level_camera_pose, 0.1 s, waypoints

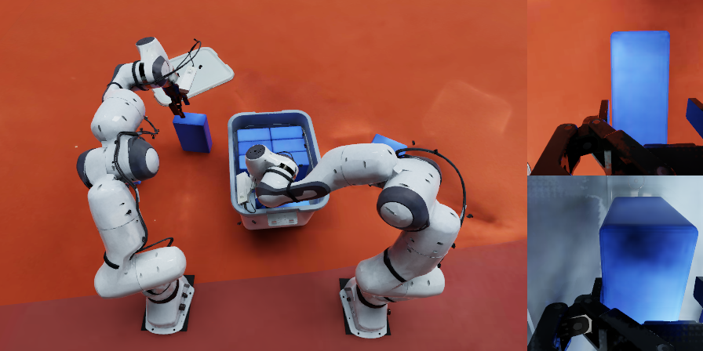R 56 1074 508, 18 98 -8, -12 10 99, 87. L -329 938 904, 21 98 -2, -10 0 -99, 77. Camera 1210, 2 86 52, 100 -3 0
R514769377518598492488510599087 L418734476521598498490500401077

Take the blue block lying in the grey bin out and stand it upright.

R514769377518598491489511599087 L418734476520598498490500400077
